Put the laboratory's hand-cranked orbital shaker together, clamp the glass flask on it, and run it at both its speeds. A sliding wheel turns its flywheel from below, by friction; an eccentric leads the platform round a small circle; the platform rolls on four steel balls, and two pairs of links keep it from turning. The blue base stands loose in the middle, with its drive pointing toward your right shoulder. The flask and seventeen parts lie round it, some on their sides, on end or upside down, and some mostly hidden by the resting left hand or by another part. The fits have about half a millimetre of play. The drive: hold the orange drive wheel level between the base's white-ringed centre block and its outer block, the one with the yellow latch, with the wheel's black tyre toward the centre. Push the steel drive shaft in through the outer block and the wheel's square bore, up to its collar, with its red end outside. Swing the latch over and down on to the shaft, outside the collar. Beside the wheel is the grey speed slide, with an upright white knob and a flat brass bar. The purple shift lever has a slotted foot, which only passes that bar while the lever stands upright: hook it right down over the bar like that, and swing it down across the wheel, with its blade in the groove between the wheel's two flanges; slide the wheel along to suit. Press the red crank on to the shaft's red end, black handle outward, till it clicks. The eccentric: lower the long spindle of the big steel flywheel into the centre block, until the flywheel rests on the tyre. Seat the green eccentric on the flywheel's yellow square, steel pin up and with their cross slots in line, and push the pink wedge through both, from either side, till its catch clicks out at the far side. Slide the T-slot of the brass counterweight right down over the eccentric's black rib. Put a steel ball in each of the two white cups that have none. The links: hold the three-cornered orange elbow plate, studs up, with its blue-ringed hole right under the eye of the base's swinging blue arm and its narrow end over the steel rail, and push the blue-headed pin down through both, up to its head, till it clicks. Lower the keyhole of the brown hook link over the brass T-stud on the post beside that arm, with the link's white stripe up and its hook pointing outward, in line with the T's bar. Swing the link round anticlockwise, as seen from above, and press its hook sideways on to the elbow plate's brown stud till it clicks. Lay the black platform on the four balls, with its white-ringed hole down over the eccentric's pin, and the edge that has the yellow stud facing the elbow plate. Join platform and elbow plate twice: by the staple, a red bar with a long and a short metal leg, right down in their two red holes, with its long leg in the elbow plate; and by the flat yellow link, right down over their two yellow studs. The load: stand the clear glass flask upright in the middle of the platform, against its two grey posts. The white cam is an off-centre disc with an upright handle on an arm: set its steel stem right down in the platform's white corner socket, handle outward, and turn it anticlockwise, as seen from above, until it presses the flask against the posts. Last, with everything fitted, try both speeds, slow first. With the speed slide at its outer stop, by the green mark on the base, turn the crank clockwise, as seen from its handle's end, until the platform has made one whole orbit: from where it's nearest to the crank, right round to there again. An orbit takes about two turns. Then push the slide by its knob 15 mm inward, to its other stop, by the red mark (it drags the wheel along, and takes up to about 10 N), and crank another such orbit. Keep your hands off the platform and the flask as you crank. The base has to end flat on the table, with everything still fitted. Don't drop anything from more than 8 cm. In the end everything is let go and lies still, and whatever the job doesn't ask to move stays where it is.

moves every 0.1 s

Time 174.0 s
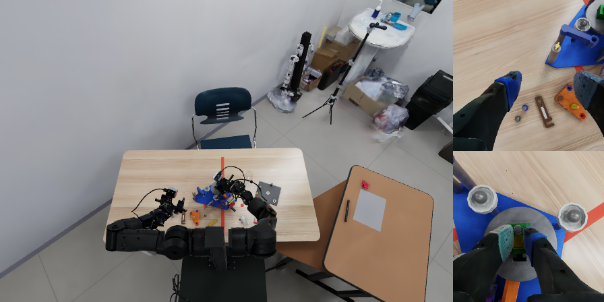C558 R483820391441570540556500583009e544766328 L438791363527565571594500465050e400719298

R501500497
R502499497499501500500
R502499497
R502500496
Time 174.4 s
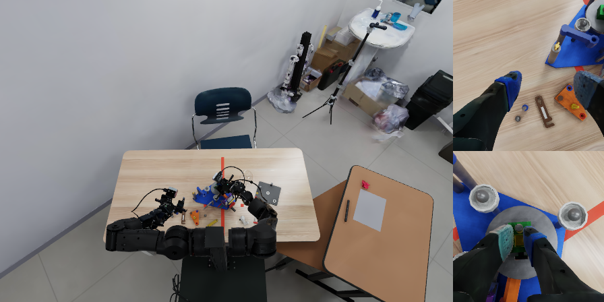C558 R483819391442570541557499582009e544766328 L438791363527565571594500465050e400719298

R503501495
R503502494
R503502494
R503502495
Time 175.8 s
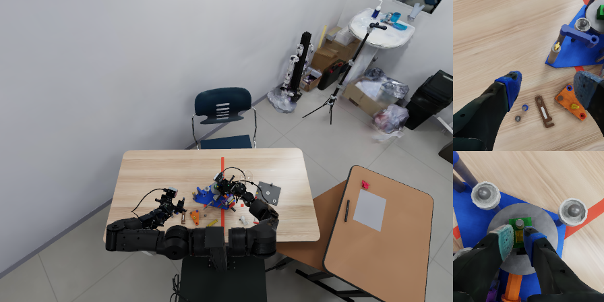C558 R484819390441569542557500582009e546767327 L438791363527565571594500465050e400719298

R500502496
R499502496
R499502497
R499501498
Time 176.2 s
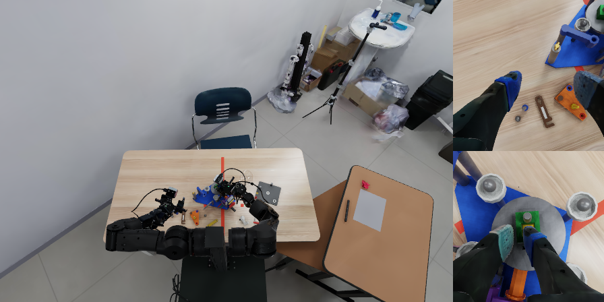C558 R484820388441571539556501583009e546767326 L438791363527565571594500465050e400719298

R500497504
R500497505
R500497505
R500497503
R500498503
R501499502
R500499502
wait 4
R502499496499507498492
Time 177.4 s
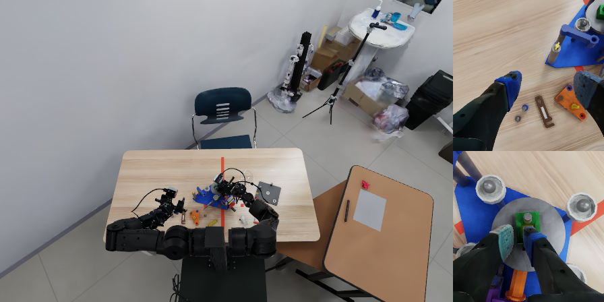C558 R484820388443571541558500581005e546767326 L438791363527565571594500465050e400719298

R504497492497515497492
R503498485496516497500
R506500486496517496500
R504505487498509497500
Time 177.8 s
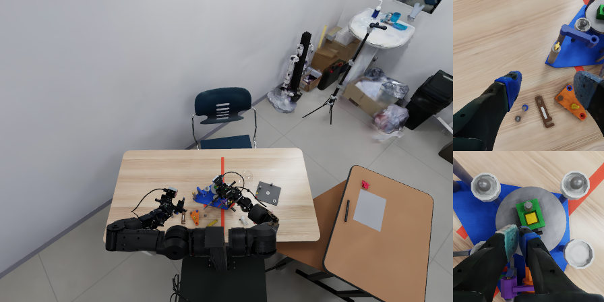C558 R485819385456575549575500567000e546770322 L438791363527565571594500465050e400719298

R500509486
R498509495501498500500
R496504504
R503503509501500500500
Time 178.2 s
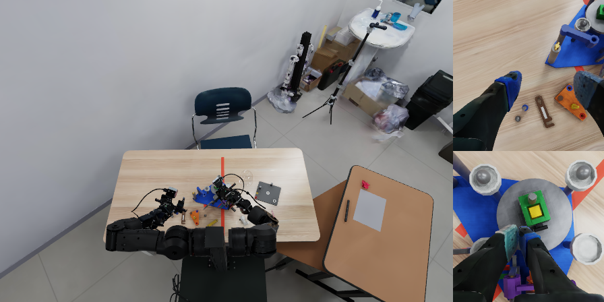C558 R485821384456575550575500566000e546771321 L438791363527565571594500465050e400719298

R506499511
R512501508
R515502507
R517502509500503498500
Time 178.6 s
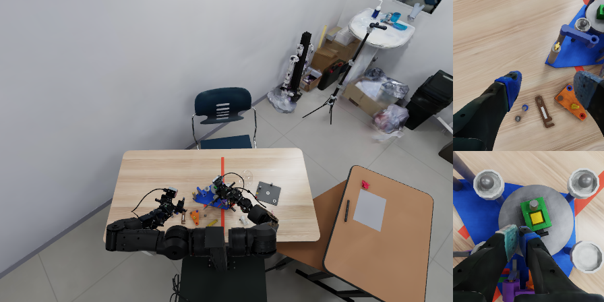C558 R484821385452574548573502569000e546770322 L438791363527565571594500465050e400719298

R518503511501504498500
R518502513502504497500
R520503515502504496500
R519502516502504497500
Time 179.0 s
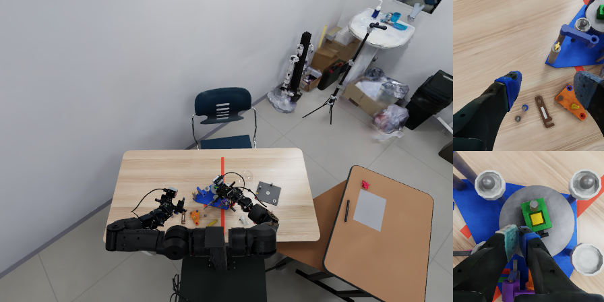C558 R484821385450574545571505570000e546770322 L438791363527565571594500465050e400719298

R518501518502505497500
R519501519503506496500
R520501520503506496500
R522501521503507496500
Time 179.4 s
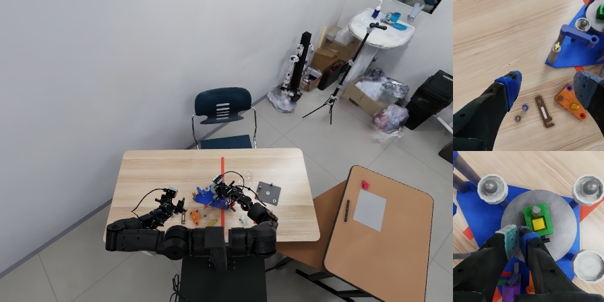C558 R483821385448574543569507572000e545769323 L438791363527565571594500465050e400719298

R524501522504507495500
R526503520504508494500
R527505517503508494500
R528507515503509493500
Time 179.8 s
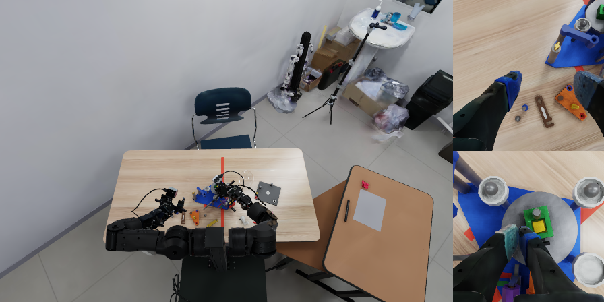C558 R483821386447574542569508572000e544769324 L438791363527565571594500465050e400719298

R529508514502509493500
R529508514502509493500
R529508514502508493500
R529508515503508493500
R529508515503508493500e502502496
R529508514502508493500e502502496
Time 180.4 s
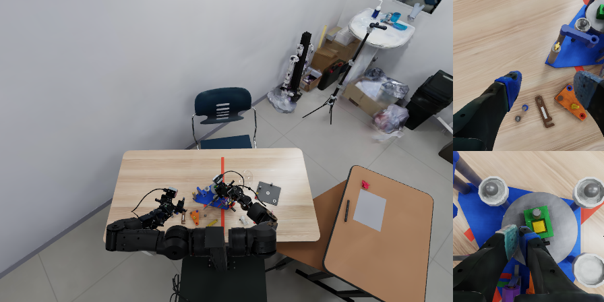C558 R483821386447573543569508572000e544770323 L438791363527565572594500465050e400719298

R529507515502509493500
R528507515503508493500
R528507515503508493500
R532502503502508492500
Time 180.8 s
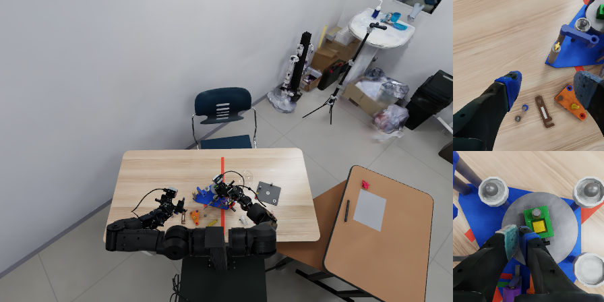C558 R483821385447573543570508571000e545770322 L438791363527565572594500465050e400719298

R536497490500509491500
R543489480501507493500
R526479467502500500500
R524483466504498501500
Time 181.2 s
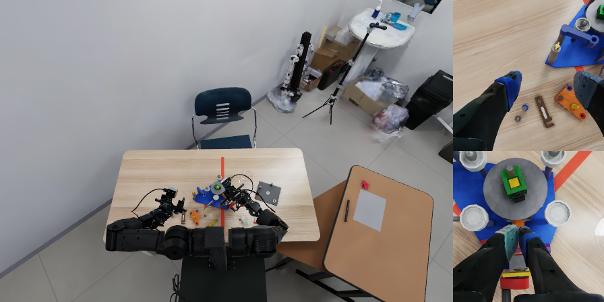C558 R498815379457575550576500565000e556769314 L438791363527565572594500465050e400719298

R527491470505499501500
R521497475503499501500
R520502475502500501536
R522505473503501501536e518490470
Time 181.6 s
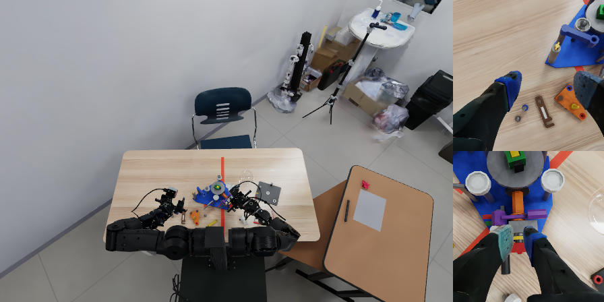C558 R506814370455571554576498565019e566765304 L438791363527565572594500465050e400719298

R524510469502500500526e518488469
R522514470502500500507
R520515474502500500500
R518516476501500499500
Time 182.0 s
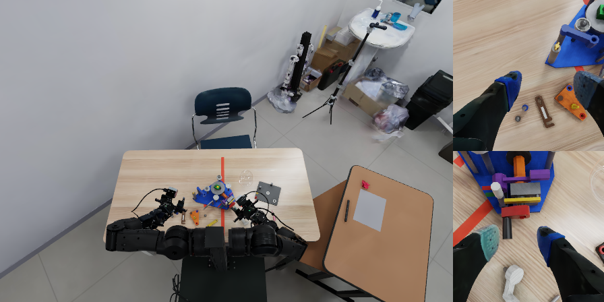C558 R514818360454568557576497565035e572761294 L438791363527565572594500465050e400719298

R515512483501500499500
R509515490501500499500
R505516497
R502516498501500499500
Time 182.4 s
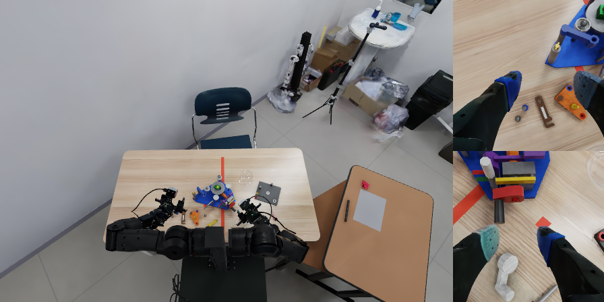C558 R518823358456567560577494563035e572760292 L438791363527565572594500465050e400719298

R500512498
R500511497
R500510497500500500500
R500509498
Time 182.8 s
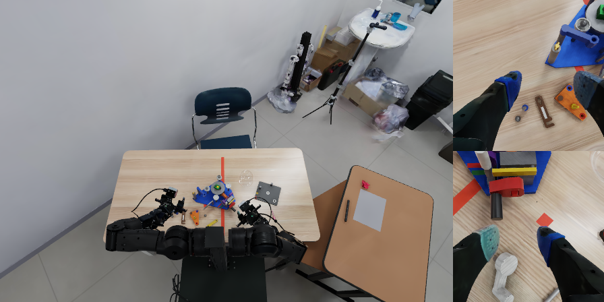C558 R518826358457566561578493563035e571762292 L438791363527565572594500465050e400719298

R500509498501500500500
R500508498
R499505498
R500502498
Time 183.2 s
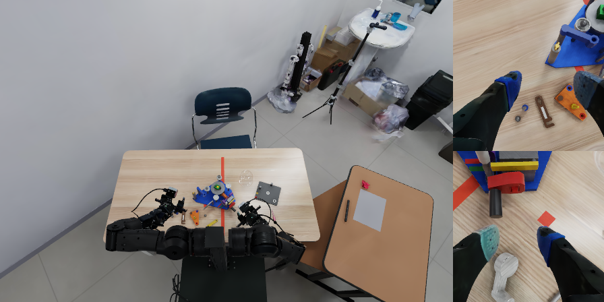C558 R518829358457566561578493562035e569763292 L438791363527565572594500465050e400719298

hold
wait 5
R489499495499495505500
R481498491497491508500
R484499493497492507500
